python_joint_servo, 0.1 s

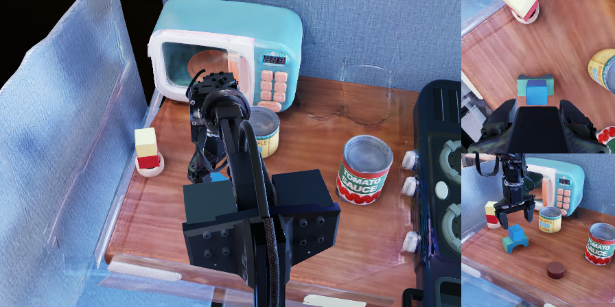R joints 20 17 10 1 60 -41, 328 122 90, 0 1 -100, 87 -50 -1, 56. Camera -108 13 730, 58 12 -80, 21 -98 0
arm.servo_j([0.346, 0.299, 0.168, 0.024, 1.052, -0.717])
arm.gripper.move(0.056)

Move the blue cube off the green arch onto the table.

arm.servo_j([0.355, 0.293, 0.175, 0.014, 1.050, -0.723])
